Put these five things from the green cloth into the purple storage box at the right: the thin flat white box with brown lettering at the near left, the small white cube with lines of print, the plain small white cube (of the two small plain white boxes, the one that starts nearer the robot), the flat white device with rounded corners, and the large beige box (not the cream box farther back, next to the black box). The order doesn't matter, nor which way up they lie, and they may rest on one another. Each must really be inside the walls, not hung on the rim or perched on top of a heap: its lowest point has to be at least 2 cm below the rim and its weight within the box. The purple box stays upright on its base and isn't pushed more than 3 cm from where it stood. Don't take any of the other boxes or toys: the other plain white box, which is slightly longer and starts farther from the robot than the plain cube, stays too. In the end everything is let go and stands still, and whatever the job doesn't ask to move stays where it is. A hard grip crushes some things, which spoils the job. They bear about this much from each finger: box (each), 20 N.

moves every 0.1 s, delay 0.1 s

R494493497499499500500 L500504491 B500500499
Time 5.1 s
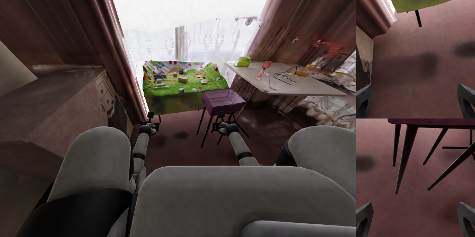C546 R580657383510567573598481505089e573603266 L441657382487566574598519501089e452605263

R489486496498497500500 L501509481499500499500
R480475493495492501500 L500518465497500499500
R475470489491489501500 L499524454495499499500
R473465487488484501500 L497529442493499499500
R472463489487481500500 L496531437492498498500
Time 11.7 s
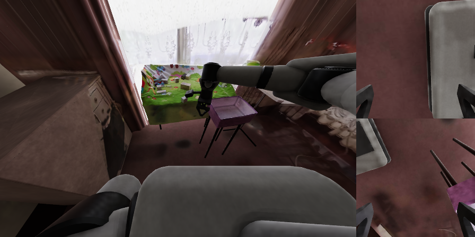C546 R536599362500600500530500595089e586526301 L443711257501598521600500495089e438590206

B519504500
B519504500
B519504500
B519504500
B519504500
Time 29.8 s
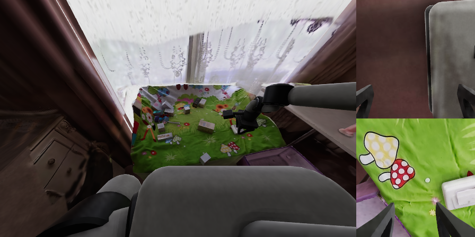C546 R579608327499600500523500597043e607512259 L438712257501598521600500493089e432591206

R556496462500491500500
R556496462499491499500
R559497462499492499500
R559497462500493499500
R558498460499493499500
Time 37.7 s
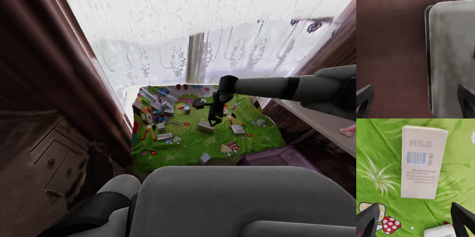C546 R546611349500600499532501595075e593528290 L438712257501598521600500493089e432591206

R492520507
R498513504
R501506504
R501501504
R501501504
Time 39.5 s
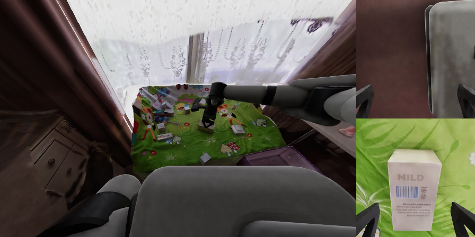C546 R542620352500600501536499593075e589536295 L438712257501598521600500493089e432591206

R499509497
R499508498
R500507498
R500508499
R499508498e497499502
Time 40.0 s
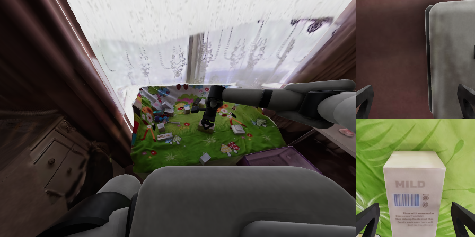C546 R542624352500600500538500593075e588539296 L438712257501598521600500493089e432591206

R499507499e497497501
R500506498499500500495
R499505500500500500495
R499507499500500500495
R499505498500500500495
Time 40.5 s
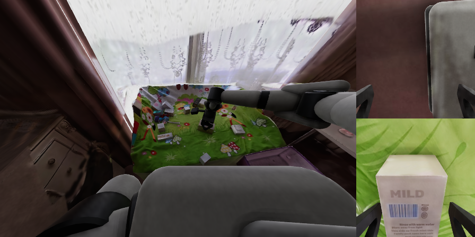C546 R542626353500600501538499592071e588540296 L438712257501598521600500493089e432591206

R499503497499500500495
R499501498499500500495
R500500498499500500495
R500500498499500500495
R500500498499500500495
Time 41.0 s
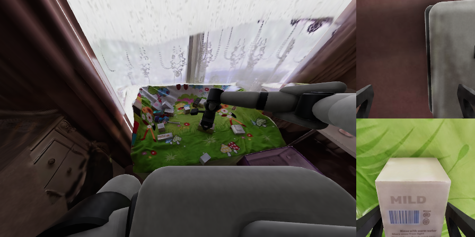C546 R542627352500600501538499592061e587541296 L438712257501598521600500493089e432591206

R501500498499500500495
R501501498499500500495
R500500499500500500495
R500500500500500500495
R500500500500500501495
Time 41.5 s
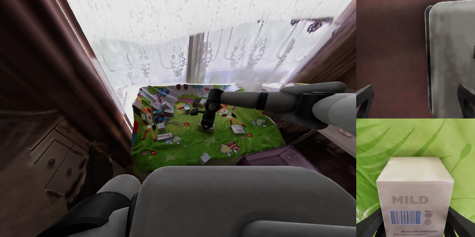C546 R542628352500600500538500592053e587541296 L438712257501598521600500493089e432591206

R500500500500500500495
R499500500500500500495
R500500500500500500495
R500500500500500500495
hold
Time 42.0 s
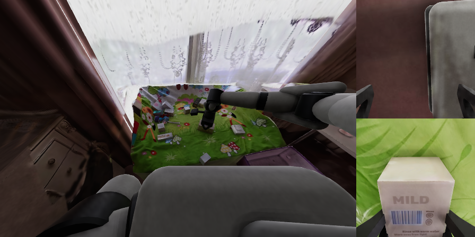C546 R542628352500600500538500593046e587540296 L438712257501598521600500493089e432591206

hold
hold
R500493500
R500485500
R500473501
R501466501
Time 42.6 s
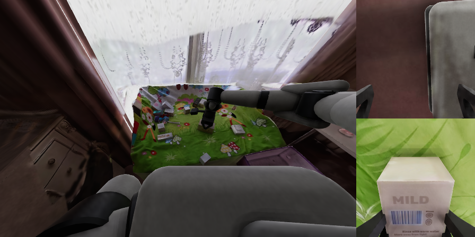C546 R541625352500600499538501593045e588539296 L438712257501598521600500493089e432591206

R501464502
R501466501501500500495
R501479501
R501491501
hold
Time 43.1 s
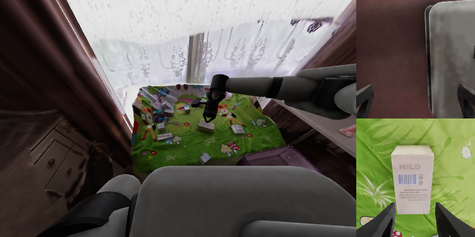C546 R542612352500600501537499593042e589530295 L438712257501598521600500493089e432591206

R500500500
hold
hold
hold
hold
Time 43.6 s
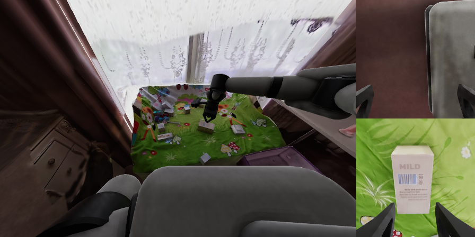C546 R542611352500600501538499593042e589530295 L438712257501598521600500493089e432591206

R500505499500499500536
R501511498500499500536
R501515498500499500523
R501517498501499500505
R501511500
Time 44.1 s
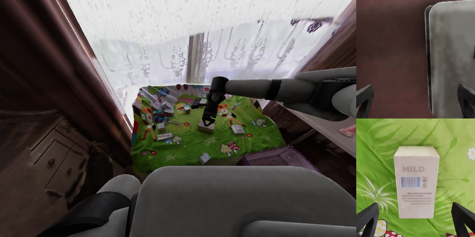C546 R542615351500600500537500593077e589532295 L438712257501598521600500493089e432591206

R500505501
R500500503
R500500503
R500500503
R500500503
hold
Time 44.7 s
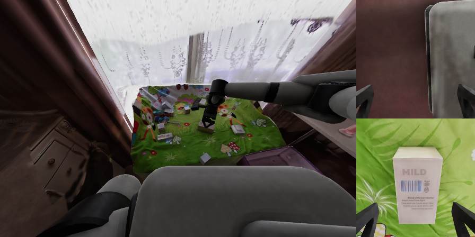C546 R542617351499600500537500593077e589533295 L438712257501598521600500493089e432591206

hold
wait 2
R500503500
R501506500
R501509500
R501509499
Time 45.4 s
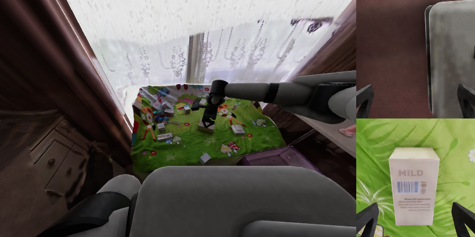C546 R542618352500600501537499593077e589534295 L438712257501598521600500493089e432591206

R499509499
R498509499
R499509499
R499509499e496500502
R499508499e496500502
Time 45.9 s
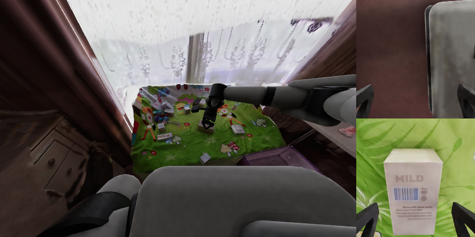C546 R543623352500600501537499593077e589536295 L438712257501598521600500493089e432591206

R498507499
R496504501
R497506501
R498508500
R498508500
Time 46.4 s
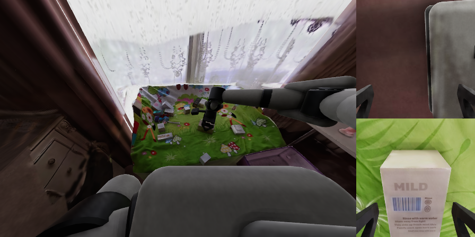C546 R543626351500600501537499593077e588538296 L438712257501598521600500493089e432591206

R498506500
R498506500499500500495
R498507501500500500495
R498508500500499500495
R497506499499499501495
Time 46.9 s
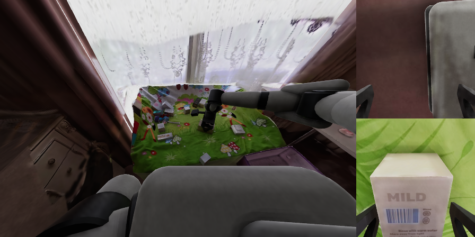C546 R543629352501600501537499593073e587539296 L438712257501598521600500493089e432591206

R498502500499500500495
R498500499499500500495
R498500498499500501495
R499500498499500501495
R499500498499500500495
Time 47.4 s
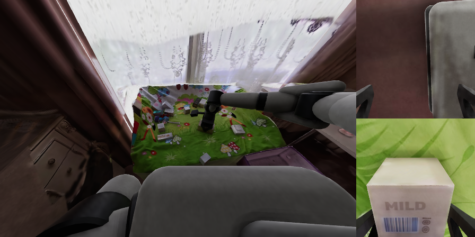C546 R542630352500600501536499593063e587540297 L438712257501598521600500493089e432591206

R499500498499500500495
R499500499500500500495
R500500499500500500495
R500500499500500500495
R500500500500500500495
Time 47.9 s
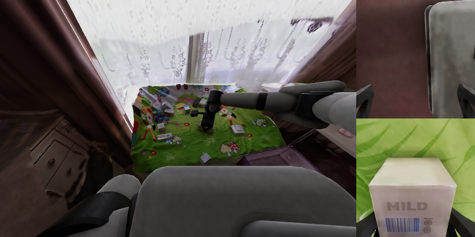C546 R542630352500600501536499593055e587540297 L438712257501598521600500493089e432591206

R499500500500500500495
R500500500500500500495
R501500500500500500495
R500500500500500500495
R499500500500500500495
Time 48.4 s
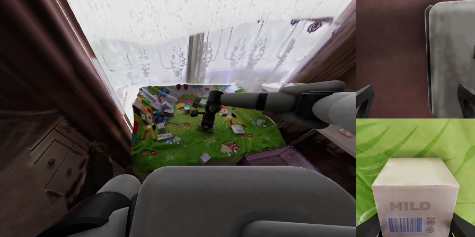C546 R542630352500600501536499593047e587540297 L438712257501598521600500493089e432591206

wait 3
R500499500
R500498500
R500495500
R500492500
R499490500
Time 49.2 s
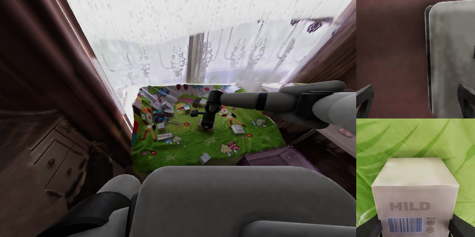C546 R542630352500600500536500593046e587540297 L438712257501598521600500493089e432591206

R501488501
R501491502
R501495501
R500497500
R500497500
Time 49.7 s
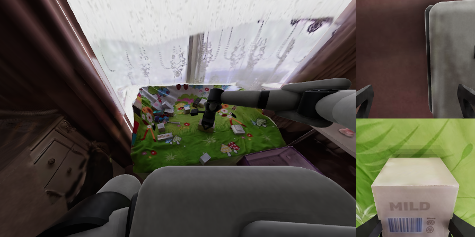C546 R542627351500600500536500593046e587538296 L438712257501598521600500493089e432591206

R500497500
R500497501
R500498501
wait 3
R505491497
R509483494
R519472489501498500500
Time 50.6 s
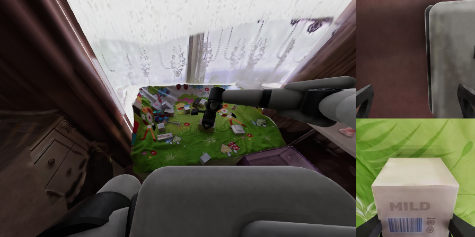C546 R543623350499600500536500593046e590534293 L438712257501598521600500493089e432591206

R527468485
R541471477500496500500
R550475473501495499500
R558486468501495498500
R558492469501494499500
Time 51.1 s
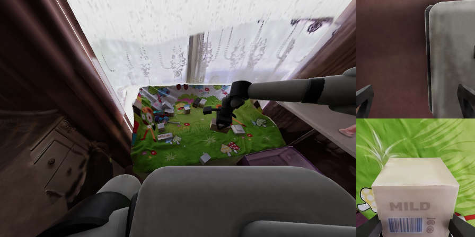C546 R561612337500600500528500596046e601520277 L438712257501598521600500493089e432591206

R558497467501493500500
R558499466501493499500
R558499466501493499500
R556499466501492499500
R556499466501491499500
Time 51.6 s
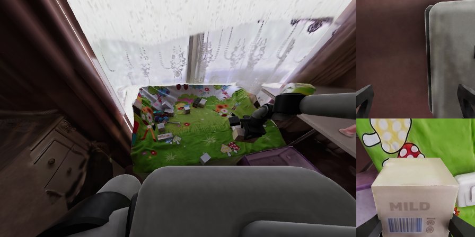C546 R588612319499600500513500599046e608510251 L438712257501598521600500493089e432591206

R557500465501491499500
R560501465500493499500
R561501464500493499500
R559501464500492499500
R558503462500492499500
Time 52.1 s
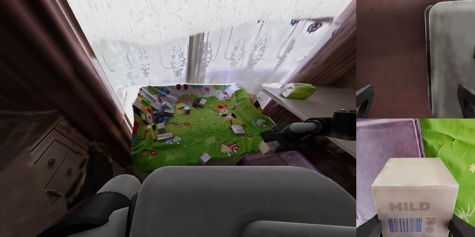C546 R615612302499600500495500600046e607507233 L438712257501598521600500493089e432591206

R558504462500493499500
R557505461500494499500
R555508462500495499500
R554512463500494499500
R545529470499495500500
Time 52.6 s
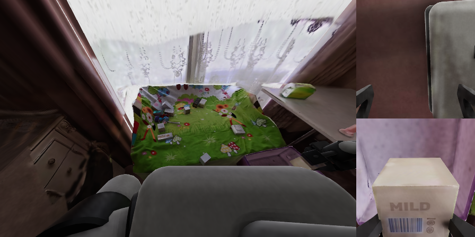C546 R640614285500600501485499599046e607507230 L438712257501598521600500493089e432591206

R536545477499495500500
R515561487498495501500
R502568492498497502500
R497563496
R497555497e508538526
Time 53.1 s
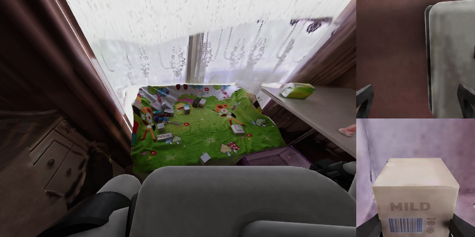C546 R652640277500600500480500598046e612520248 L438712257501598521600500493089e432591206

R497540500e506530516
R499532495
R499524488
R500517496
R499512501
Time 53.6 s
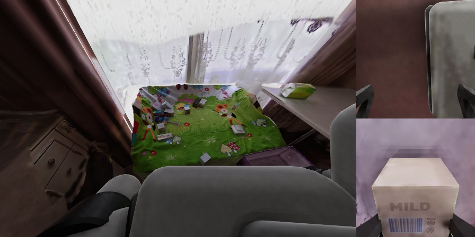C546 R652653276499600499480500598046e614531255 L438712257501598521600500493089e432591206

R500510503
R500506500500500499525
R500504500500499499525
R499502500500499500515
R498502499
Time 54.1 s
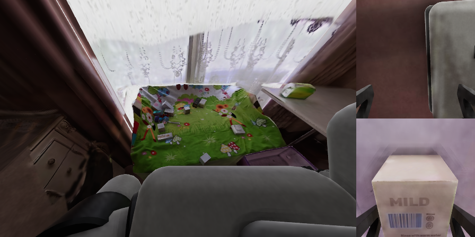C546 R653655277500600500480500598069e614534257 L438712257501598521600500493089e432591206

R499502499
R499502499
R498502500
hold
hold
hold
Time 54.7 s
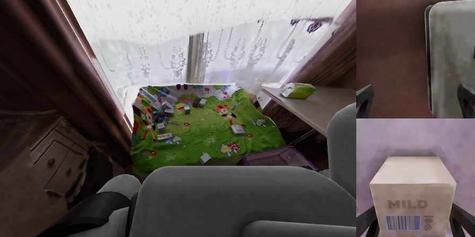C546 R652656277500600500480500598069e614533256 L438712257501598521600500493089e432591206

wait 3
R500490500
R500480500
R501464500
R505452500
R503441500
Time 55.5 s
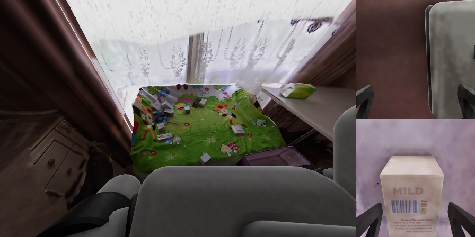C546 R651648277499600500479500598069e614527252 L438712257501598521600500493089e432591206

R502435502501500499500
R491435508501498500500
R483439512500497500500
R466453522501496501500
R457464529502497502500
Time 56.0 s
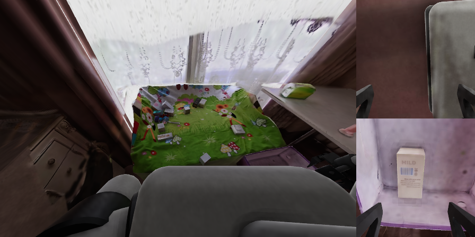C546 R645620279498600498475501597069e609509236 L438712257501598521600500493089e432591206

R449479532501496502500
R447488534500495502500
R444495531500495502495
R442497530500494503495
R438497525499493503495
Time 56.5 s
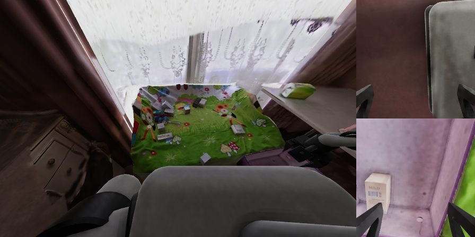C546 R617612296494600499466499594065e607506231 L438712257501598521600500493089e432591206

R437498519498493503500
R434499512498493503500
R434499508499494503500
R434498502498494503500
R434498499498493503500
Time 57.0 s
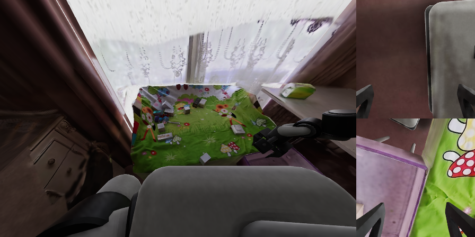C546 R589612303490599496457499590064e608508235 L438712257501598521600500493089e432591206

R434498496498494503500
R434499494498494503500
R434498494498494502500
R434498493498495502500
R433501491498495502500
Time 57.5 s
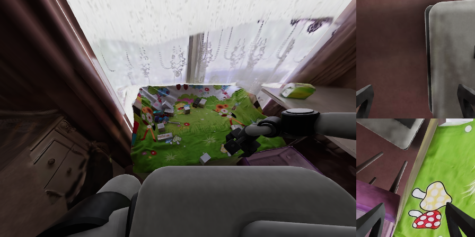C546 R557612302487599494448498586064e609511247 L438712257501598521600500493089e432591206

R435505491498495502500
R446510491497496502500
R456512492498497502500
R474514495
R486516497
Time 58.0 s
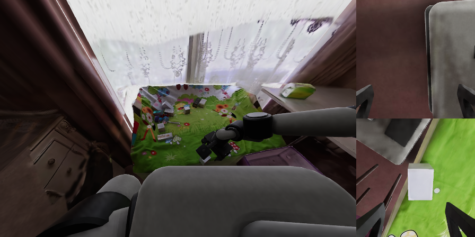C546 R531616299485598491443499582064e607520267 L438712257501598521600500493089e432591206

R497511499
R501505500e496498504
Re497495502
R501498501
R500498500
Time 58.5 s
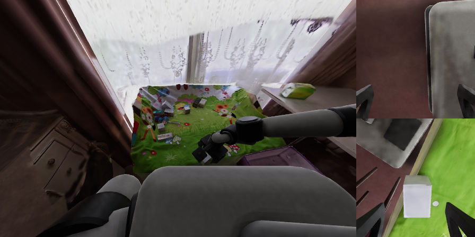C546 R530620299485598491443499582064e605522271 L438712257501598521600500493089e432591206

hold
hold
R501502500
R501505501500501500500
R500508501
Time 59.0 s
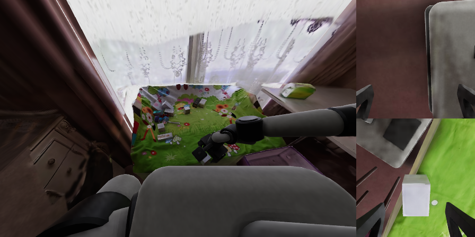C546 R530620300485599491444499583064e605522272 L438712257501598521600500493089e432591206

R500507500499501500500
R500507498e494498507
R501508499500502499500e494497507
R501508501
R499504502
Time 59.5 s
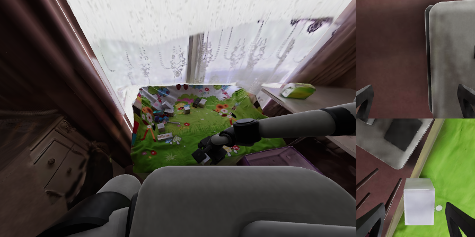C546 R530623299485598491445500584064e604523274 L438712257501598521600500493089e432591206

R501506501
R501508501
R500510500
R500507499e495498505
R500507499e495497505
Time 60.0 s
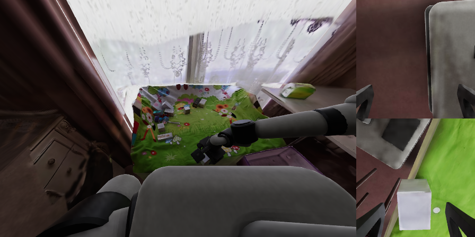C546 R530626299485598491446499584064e603524276 L438712257501598521600500493089e432591206

R501506501
R500506502
R500507500500500501495
R500509499500500501495
R500510499499500500495
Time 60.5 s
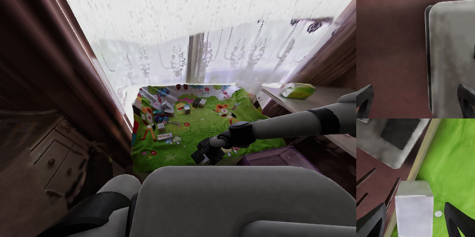C546 R530629300485598491446499584059e602525277 L438712257501598521600500493089e432591206

R500507499499500500495
R499503499500500500495
R499501499500500500495e497498502
R499501499500499500495
R501501499500499499495
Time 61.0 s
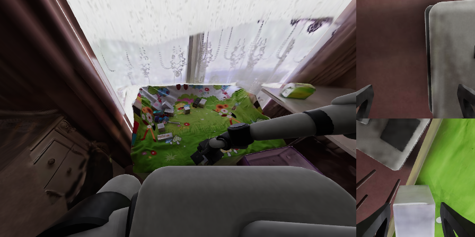C546 R530631299485598491446500584050e601526278 L438712257501598521600500493089e432591206

R501500500500500500495
R501500500500500500495
R501500500500500500495
R500500500500500500495
R501501500500500500495
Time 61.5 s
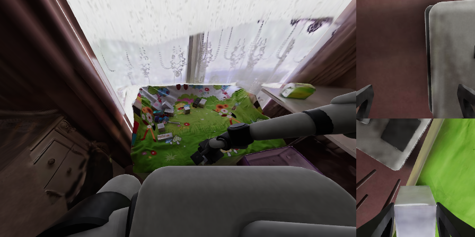C546 R530631299485598491446500584041e601525279 L438712257501598521600500493089e432591206

R501501500500500500495
R500500500500500500495
R500500500500500500495
R500500500500500500495
R500500500500500500495
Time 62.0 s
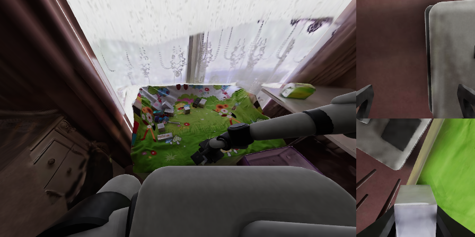C546 R530631299485598491446500584033e601525279 L438712257501598521600500493089e432591206

R499500500500500500495
R499500500500500500495
R500500500500500500495
hold
hold
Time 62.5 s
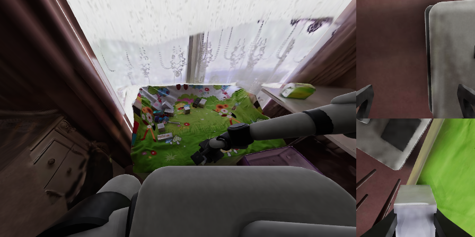C546 R530631299485598491446500584027e601525278 L438712257501598521600500493089e432591206

hold
R500495500
R500490500
R499482499
R500477498
R501475499
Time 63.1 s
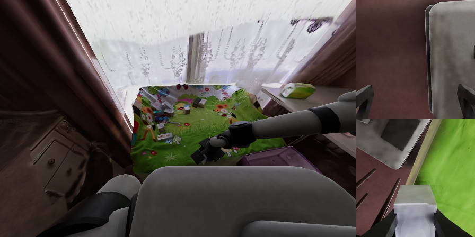C546 R530627299485598491446499584027e601522277 L438712257501598521600500493089e432591206

R501475501
R500475500
R500475499e498478488
R500484499e497484492
R501493500
